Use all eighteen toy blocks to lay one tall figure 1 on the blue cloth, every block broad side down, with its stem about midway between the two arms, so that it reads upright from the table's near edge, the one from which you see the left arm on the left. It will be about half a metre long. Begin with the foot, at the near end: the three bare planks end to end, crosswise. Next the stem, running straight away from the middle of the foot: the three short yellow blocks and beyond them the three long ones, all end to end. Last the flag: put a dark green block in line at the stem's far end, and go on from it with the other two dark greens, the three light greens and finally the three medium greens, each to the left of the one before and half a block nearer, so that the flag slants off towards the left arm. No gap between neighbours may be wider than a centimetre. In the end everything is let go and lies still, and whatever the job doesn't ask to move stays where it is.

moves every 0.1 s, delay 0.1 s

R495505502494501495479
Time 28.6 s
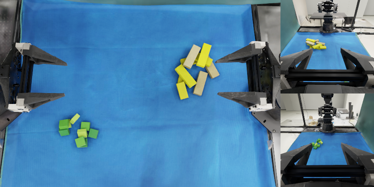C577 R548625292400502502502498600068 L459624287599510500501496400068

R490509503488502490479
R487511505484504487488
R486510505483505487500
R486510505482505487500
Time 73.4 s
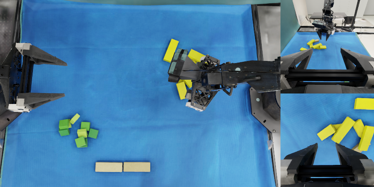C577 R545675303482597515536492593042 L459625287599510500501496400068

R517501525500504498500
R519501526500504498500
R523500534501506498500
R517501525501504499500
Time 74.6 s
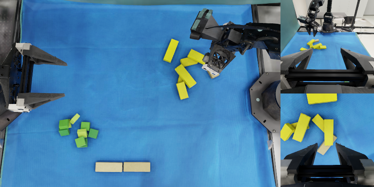C577 R558675326483597520547490588042 L459625287599510500501496400068

R503516503
R503516503
R504515502
R503515502499501498500
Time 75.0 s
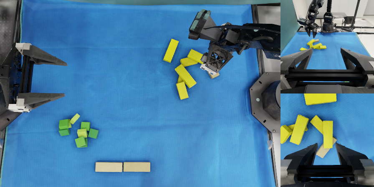C577 R558678327483597520547490588042 L459625287599510500501496400068

R503514502
R503511501
R504508500
R504507499
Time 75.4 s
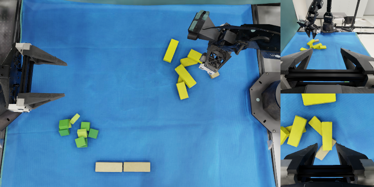C577 R558680328483597520548490587042 L459625287599510500501496400068

R504507499
R504507499
R504507499
R503505500
R501503500
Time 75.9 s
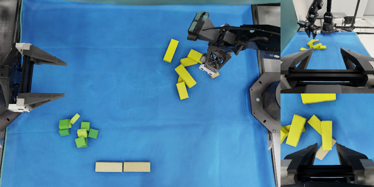C577 R559681328485597519548490587042 L459625287599510500501496400068

R501502500
hold
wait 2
R499506501
R499511501
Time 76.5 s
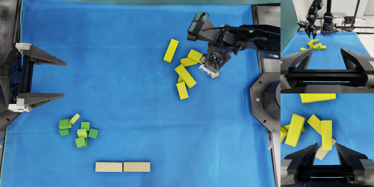C577 R559682328485597519548490587042 L459625287599510500501496400068

R499510501
R499509501
R499509501
R499510501
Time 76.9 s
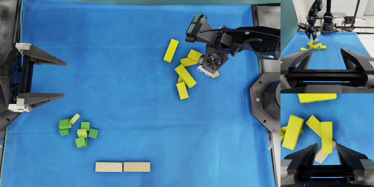C577 R559686329485597519548490587042 L459625287599510500501496400068

R500510501
R500506501
R499506501
R499507501
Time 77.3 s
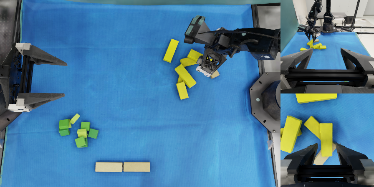C577 R558688329485597519548490587042 L459625287599510500501496400068

R498506501
R499503500
hold
hold
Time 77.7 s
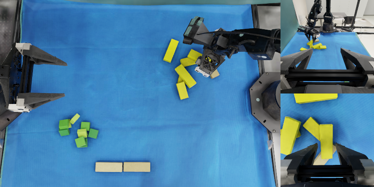C577 R558690329485597519548490587042 L459625287599510500501496400068

hold
R500500500500500500472
R500500500500499500472
R500500500500500500484
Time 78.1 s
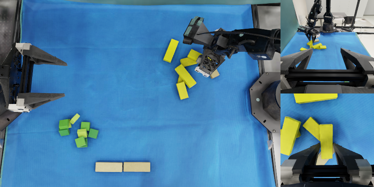C577 R558690329485597519548490587027 L459625287599510500501496400068

R500500500500500500488
R500500500500499500488
R500500500499500500488
R500487501
R500475501
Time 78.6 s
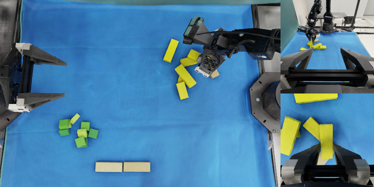C577 R558690329486597518548491587027 L459625287599510500501496400068

R498471516
R497475530499500502490
R497481535498501503490
R496493535497502503490
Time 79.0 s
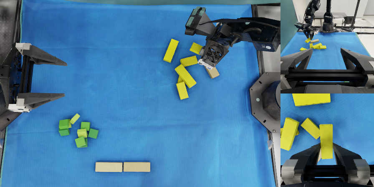C577 R559682336485598516547492588027 L459625287599510500501496400068

R495504532497501502490
R495509529498501502490
R494507526499501503490
R494503517
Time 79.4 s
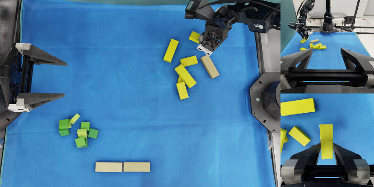C577 R558685346484598512548496588027 L459625287599510500501496400068

R494505511
R493506507
R494508506
R493506505
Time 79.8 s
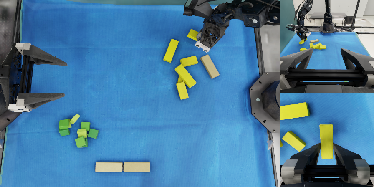C577 R558689348484598512548497588027 L459625287599510500501496400068

R494505505
R494504505
R494504505
R494503505
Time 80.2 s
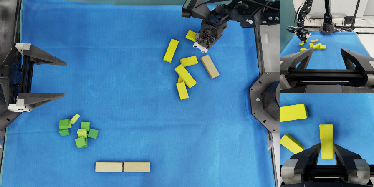C577 R557692348484598512548497588027 L459625287599510500501496400068

R495501505
R495498504
R496497504
R496496504
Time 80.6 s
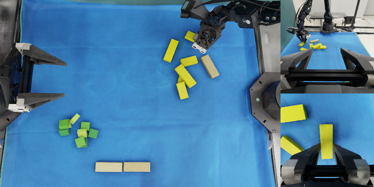C577 R557693349483598512548497588027 L459625287599510500501496400068

R496496504
R496497503
R497497503
R498498502
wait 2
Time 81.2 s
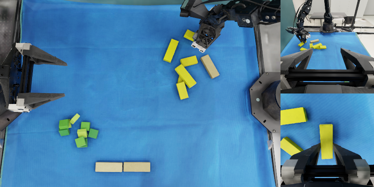C577 R556692350483598513548497588027 L459625287599510500501496400068

hold
R500502499
R500504499500501500490
R501504499500501500522
R501504498499501499522
R502504497499501499516
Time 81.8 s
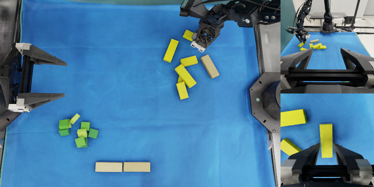C577 R555692350482597514548497588045 L459625287599510500501496400068

R502503497
R502503498
R502503498
R502503497
